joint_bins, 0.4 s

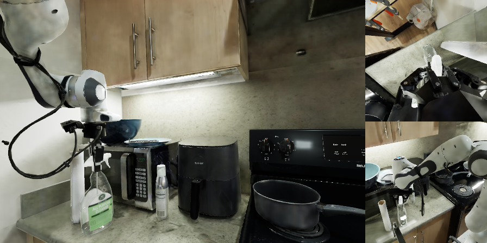R joints -7 1 34 -126 1 132 57, 489 257 230, 5 5 -100, 50 86 7, 32. Camera 6 -292 391, 93 38 0, 38 -92 -3

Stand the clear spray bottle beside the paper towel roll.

129 128 127 128 128 128 129 1
